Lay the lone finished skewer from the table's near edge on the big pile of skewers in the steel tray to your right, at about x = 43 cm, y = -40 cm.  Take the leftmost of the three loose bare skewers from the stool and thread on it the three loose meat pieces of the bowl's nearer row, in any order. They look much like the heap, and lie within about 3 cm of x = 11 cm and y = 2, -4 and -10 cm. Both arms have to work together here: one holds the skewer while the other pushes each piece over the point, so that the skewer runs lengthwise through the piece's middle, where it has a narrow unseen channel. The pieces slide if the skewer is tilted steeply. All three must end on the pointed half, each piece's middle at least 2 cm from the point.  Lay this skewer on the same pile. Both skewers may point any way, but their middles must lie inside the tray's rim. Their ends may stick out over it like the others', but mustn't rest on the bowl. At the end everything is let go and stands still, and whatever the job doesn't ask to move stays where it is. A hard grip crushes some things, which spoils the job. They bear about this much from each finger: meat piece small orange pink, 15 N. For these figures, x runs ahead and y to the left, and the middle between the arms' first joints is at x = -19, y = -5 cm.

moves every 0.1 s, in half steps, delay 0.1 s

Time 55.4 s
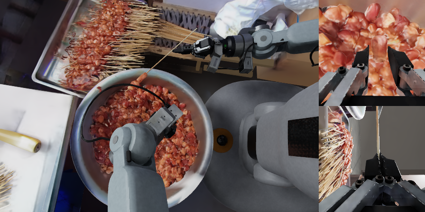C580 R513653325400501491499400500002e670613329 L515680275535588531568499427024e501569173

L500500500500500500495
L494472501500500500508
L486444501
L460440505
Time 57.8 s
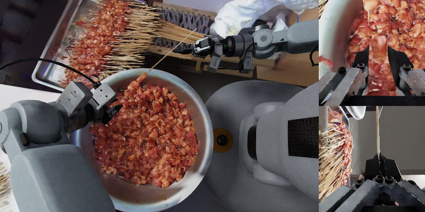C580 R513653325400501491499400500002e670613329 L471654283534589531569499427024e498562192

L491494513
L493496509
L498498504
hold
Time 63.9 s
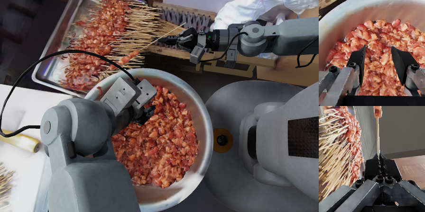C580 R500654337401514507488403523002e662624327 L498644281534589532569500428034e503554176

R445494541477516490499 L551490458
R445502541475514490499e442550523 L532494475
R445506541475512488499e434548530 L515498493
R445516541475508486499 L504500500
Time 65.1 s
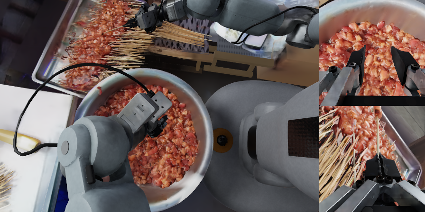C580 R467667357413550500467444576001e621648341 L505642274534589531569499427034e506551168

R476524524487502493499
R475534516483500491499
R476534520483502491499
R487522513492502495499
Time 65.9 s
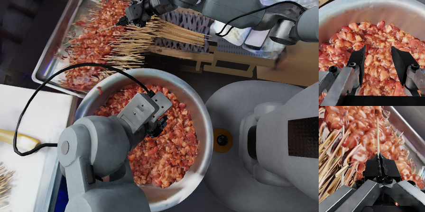C580 R460675363417555493465457583001e610649345 L505642274534589531569499427034e506551168

R500520500e495508484
R498520498e495510484
R498518500
R500516502
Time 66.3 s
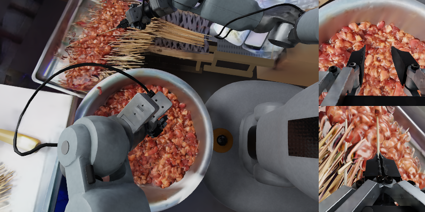C580 R460679362417556493464458583001e609650343 L505642274534589531569499427034e506551168

R500512500
R500508500
R500504500
hold
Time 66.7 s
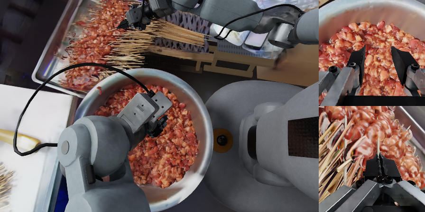C580 R460680363417556493464458583001e609650342 L505642274534589531569499427034e506551168

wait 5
R500502500498500500514
R500502500498500500514
R500500500498500500512
R500498500500500500505
hold
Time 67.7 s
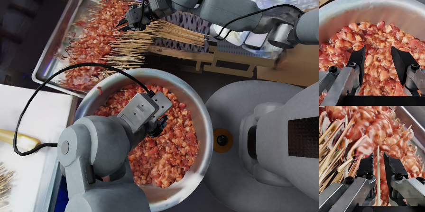C580 R460680363417556493464459584014e609650342 L505642274534589531569499427034e506551168

hold
hold
hold
R508486501
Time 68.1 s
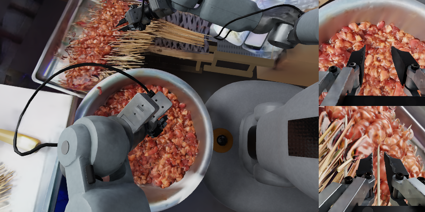C580 R460680363417556493465459584014e609650342 L505642274534589531569499427034e506551168

R514474501
R518464502500500500505
R518460502500500500505
R524428504
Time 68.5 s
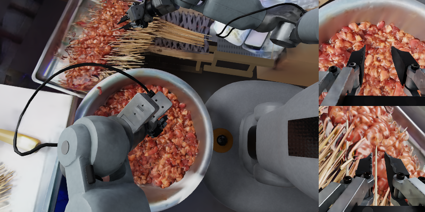C580 R463675363418556492465459584016e611649343 L505642274534589531569499427034e506551168

R532398503
R518424504
R506472501
R504502498
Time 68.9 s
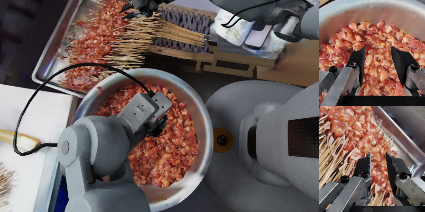C580 R467661363417556493465459584019e613647347 L505642274534589531569499427034e506551168

hold
hold
hold
hold
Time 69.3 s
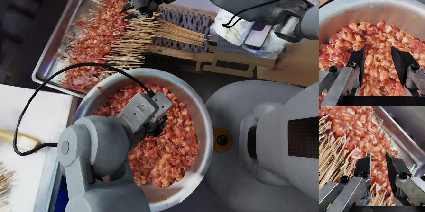C580 R467662363417556493465459584019e613647347 L505642274534589531569499427034e506551168

hold
hold
hold
hold
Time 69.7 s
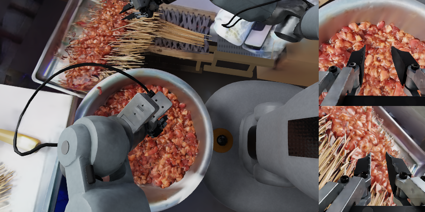C580 R467662363417556493465459584019e614647347 L505642274534589531569499427034e506551168

hold
hold
hold
hold
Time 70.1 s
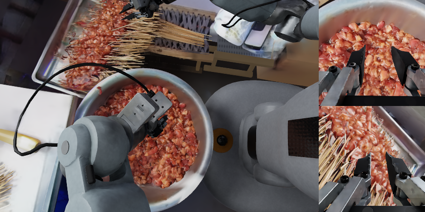C580 R468662363417556493465459584019e614647347 L505642274534589531569499427034e506551168

done
